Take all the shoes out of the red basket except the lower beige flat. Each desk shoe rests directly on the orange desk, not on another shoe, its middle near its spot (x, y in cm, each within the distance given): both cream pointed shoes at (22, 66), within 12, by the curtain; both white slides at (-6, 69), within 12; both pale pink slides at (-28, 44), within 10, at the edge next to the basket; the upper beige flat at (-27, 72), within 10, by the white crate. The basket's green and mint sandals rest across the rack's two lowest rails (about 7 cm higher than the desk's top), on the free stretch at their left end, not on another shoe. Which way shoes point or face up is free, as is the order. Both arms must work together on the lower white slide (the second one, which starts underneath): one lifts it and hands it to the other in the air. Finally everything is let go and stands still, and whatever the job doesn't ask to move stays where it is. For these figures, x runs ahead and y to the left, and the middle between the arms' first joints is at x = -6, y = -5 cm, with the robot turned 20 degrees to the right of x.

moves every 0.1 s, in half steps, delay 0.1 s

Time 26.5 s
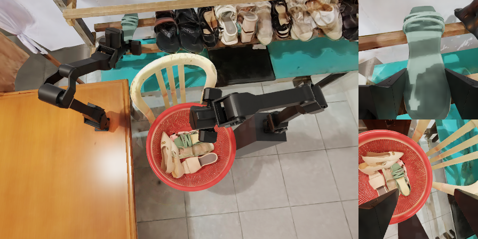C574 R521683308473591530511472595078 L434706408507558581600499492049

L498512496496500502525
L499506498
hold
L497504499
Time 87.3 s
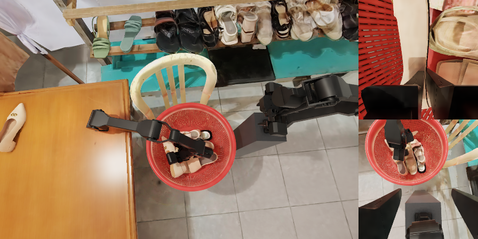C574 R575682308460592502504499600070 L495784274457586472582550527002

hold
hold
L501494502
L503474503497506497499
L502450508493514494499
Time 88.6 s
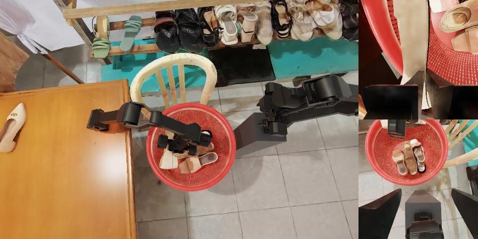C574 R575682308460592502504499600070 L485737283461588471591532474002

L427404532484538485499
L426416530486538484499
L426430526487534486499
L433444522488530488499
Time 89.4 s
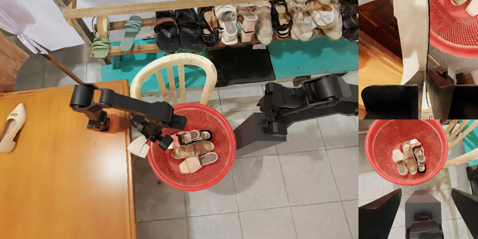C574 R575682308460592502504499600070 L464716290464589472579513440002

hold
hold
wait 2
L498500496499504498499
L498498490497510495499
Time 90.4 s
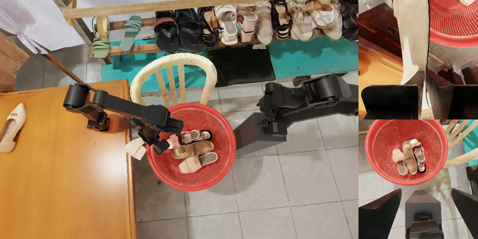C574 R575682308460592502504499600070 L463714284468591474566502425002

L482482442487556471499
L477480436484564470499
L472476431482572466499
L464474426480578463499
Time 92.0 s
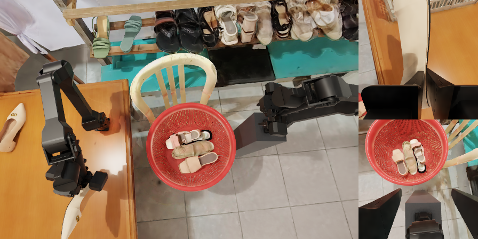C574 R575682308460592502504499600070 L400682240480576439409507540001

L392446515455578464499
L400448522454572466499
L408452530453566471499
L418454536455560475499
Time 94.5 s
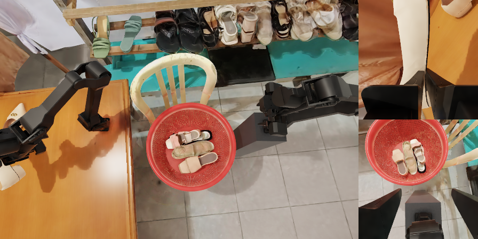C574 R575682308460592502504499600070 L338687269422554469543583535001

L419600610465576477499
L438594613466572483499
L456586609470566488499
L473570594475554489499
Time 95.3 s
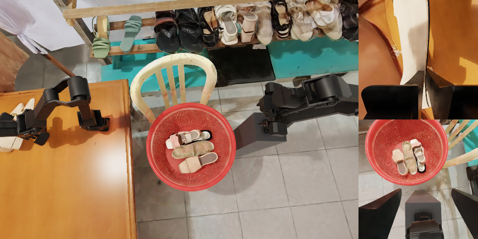C574 R575682308460592502504499600070 L324712299423563507558575468001

hold
hold
hold
L499512498
L500526500
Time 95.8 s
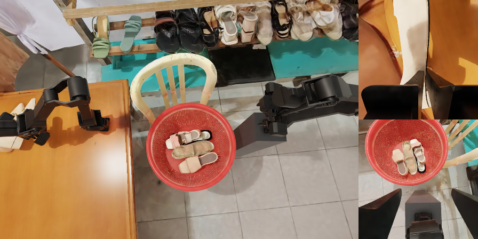C574 R575682308460592502504499600070 L324713299423563507558575468001

L500530500
L502526499
L502514499500498500526
L500504500500498500526
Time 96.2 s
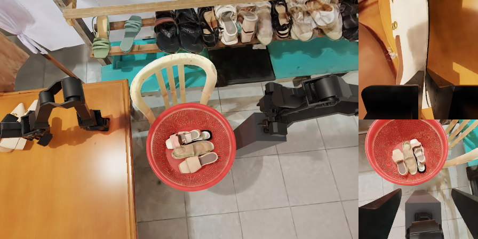C574 R575682308460592502504499600070 L324718299423563507558575468006

L501502502500500500521
hold
hold
hold
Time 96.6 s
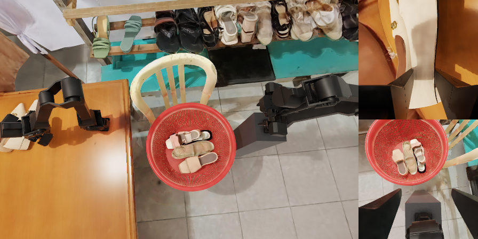C574 R575682308460592502504499600070 L324718299423563507558575469028

hold
hold
L508490498500500500540
L514480498500500500540
L517476499500502500533
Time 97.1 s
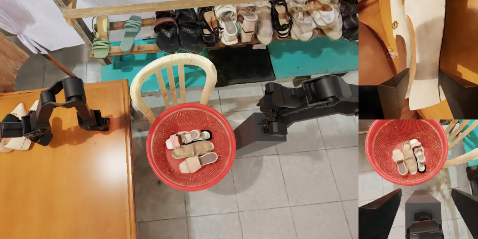C574 R575682308460592502504499600070 L326716299423563507559575469067

L517476499500500500511
L516474497
L518476501
L519478498
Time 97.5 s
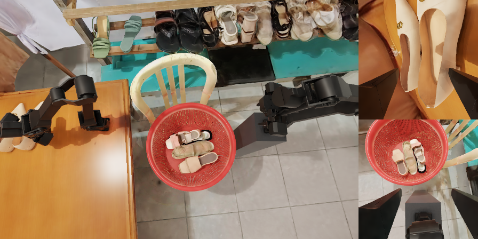C574 R575682308460592502504499600070 L329711298422563507558575470072

L519476498
L513484499
L504494500
hold
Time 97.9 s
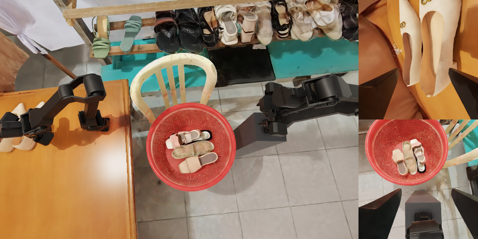C574 R575682308460592502504499600070 L331708298422563507558575469072

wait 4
L500500496
L501500484504492498500
L499498465508482498500
L500500447512470497500
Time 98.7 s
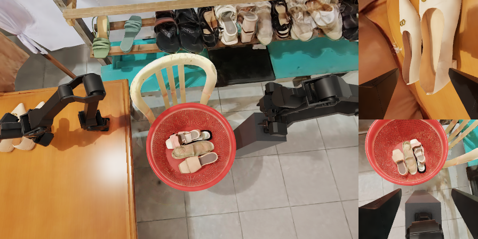C574 R575682308460592502504499600070 L331708295423563504560576474072

L502498428514460496500
L507498411518452496500
L516498393522444499500
L527500382524438500500
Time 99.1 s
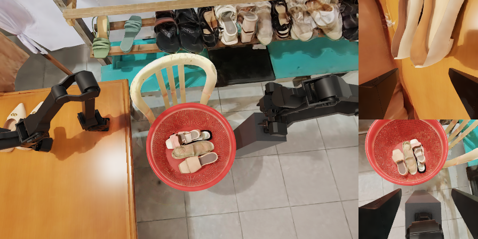C574 R575682308460592502504499600070 L333708279426565487566575503072

L539500370527430501500
L553502363529424504500
L572504356529418506500
L591504354528414509500
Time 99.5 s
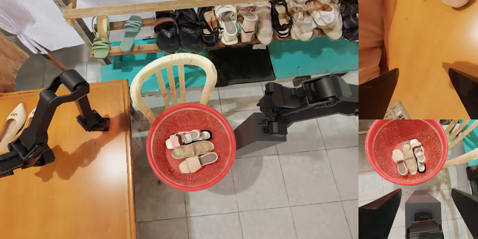C574 R575682308460592502504499600070 L342708253438569463550571549072

L612504353528408513500
L633508359527404516500
L652510367524402519500
L672512382522400523500
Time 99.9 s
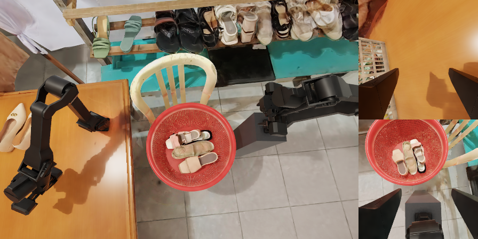C574 R575682308460592502504499600070 L366709226463573443499561579072

L692514400519398526500
L705514418515398528500
L716518442513398527500
L722518465508398527500
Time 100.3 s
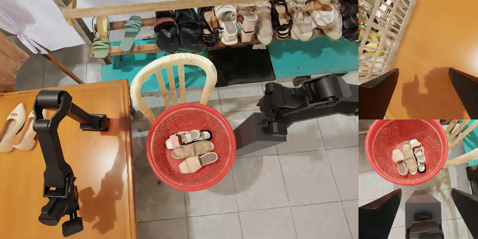C574 R575682308460592502504499600070 L404712208494576436435546561072

L724522489506398528500
L722522512502400528500
L715524535498402525500
L704524555495406522500
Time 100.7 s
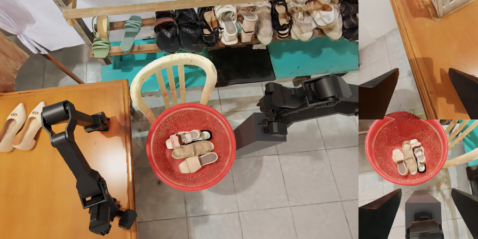C574 R575682308460592502504499600070 L447716208524580445405530502072

L692524572492412521500
L677522586491418518500
L658522592490422516500
L639522594491428513500
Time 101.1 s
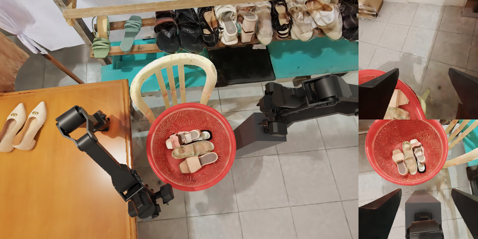C574 R575682308460592502504499600070 L487721226544582463421516441072

L620518592492436510500
L599516589491444509500
L578514578492454506500
L559512565494464505500
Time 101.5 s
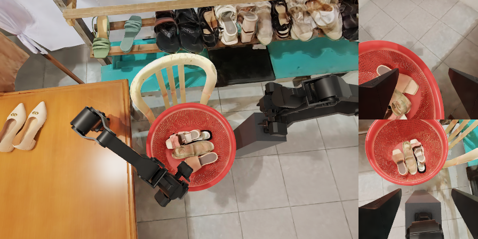C574 R575682308460592502504499600070 L504724241551583475445509417072

L542510549495474503500
L523506527496484502500
L510504511498494501500
hold
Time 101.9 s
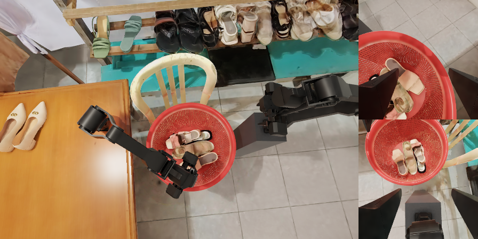C574 R575682308460592502504499600070 L510725247552583480456506411072

hold
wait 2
L505506502501496502500
L522522510498486505500
L545548521493476510500
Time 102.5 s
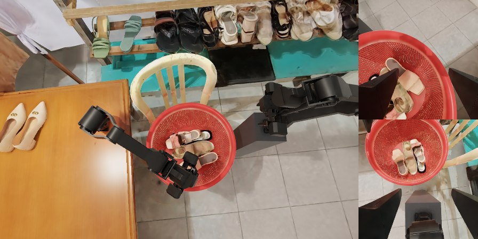C574 R575682308460592502504499600070 L511727247552584481458506409072

L564572534491464513500
L575592547490456516500
L576608559488450517500
L570620571485448516500
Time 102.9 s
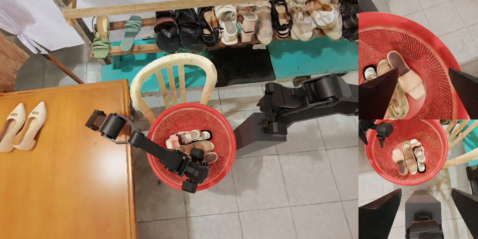C574 R575682308460592502504499600070 L526745256547588490486497401072

L560626576487448515500
L547622573489452514500
L533606566491458513500
L521582554493468508500
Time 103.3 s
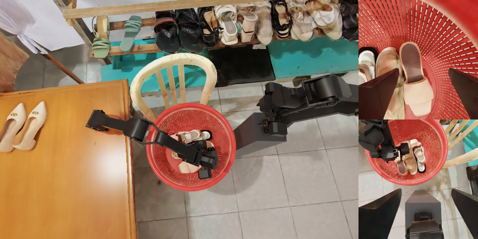C574 R575682308460592502504499600070 L536771273539592499524489403072

L514550535495480504500
L506520513496492502500
hold
hold
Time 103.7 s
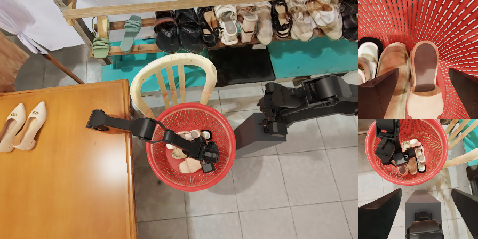C574 R575682308460592502504499600070 L537776276538593501530488405072

hold
hold
L505510497501498497500
L509522496502500495500
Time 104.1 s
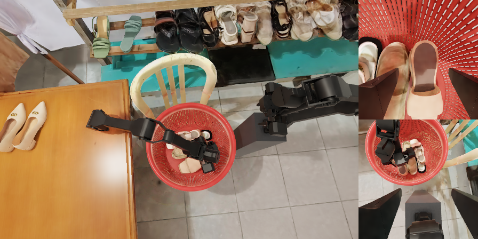C574 R575682308460592502504499600070 L537776276538592500530488405072

L509528496
L507530497502500495500
L511526495501498493500
L510530498502498495500
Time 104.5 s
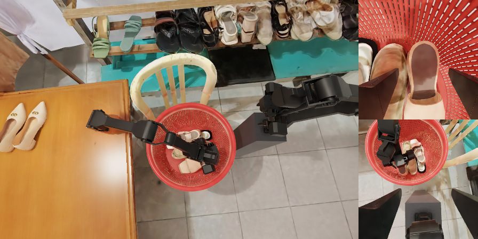C574 R575682308460592502504499600070 L539783275543590502529488405072

L511528495502500495500
L511526499
L513526500
L513528500
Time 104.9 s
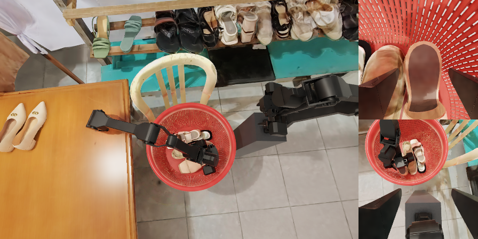C574 R575682308460592502504499600070 L541787274544590503530488405072

L514526502
L512522501
L504512500
hold
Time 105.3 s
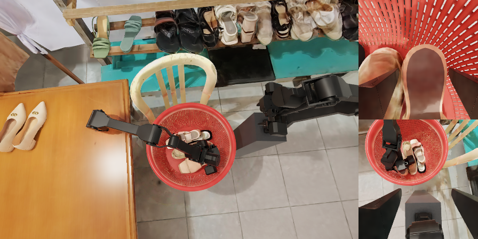C574 R575682308460592502504499600070 L543791275544590503530488405072

L498502501500500500460
L500500500500500500460
L500500500500500500460
L500500500500500500460
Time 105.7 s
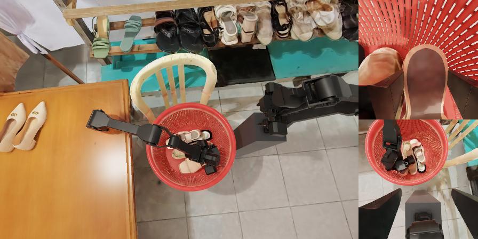C574 R575682308460592502504499600070 L543791275544590503530488405050

L500500500500500500460
L499500498500500500460
L500500500500500500460
L500488500
